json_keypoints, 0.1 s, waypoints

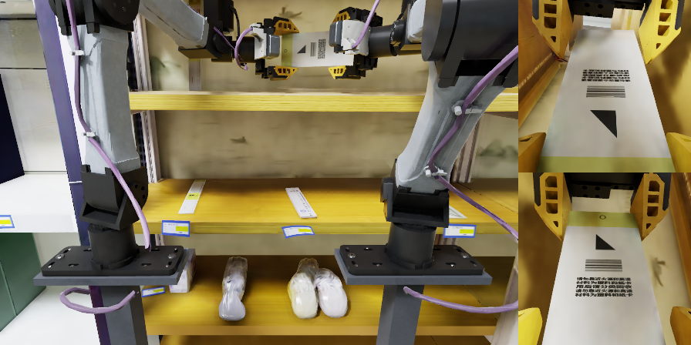R 296 -163 363, 71 70 -2, 4 -1 100, 80. L 335 -76 360, 5 -100 -2, -11 1 -99, 73. Camera -413 2 293, 96 0 -29, 0 -100 0
{"right": {"points": [210.0, -247.2, 365.3, 293.8, -162.6, 313.0, 297.5, -163.8, 413.3]}, "left": {"points": [329.0, 43.7, 362.3, 329.8, -75.5, 313.5, 339.7, -76.8, 406.3]}}

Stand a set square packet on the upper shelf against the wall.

{"right": {"points": [210.9, -248.1, 367.7, 293.1, -162.3, 308.7, 298.2, -164.1, 421.6]}, "left": {"points": [329.3, 42.8, 363.0, 331.3, -76.3, 316.8, 340.4, -77.7, 403.9]}}
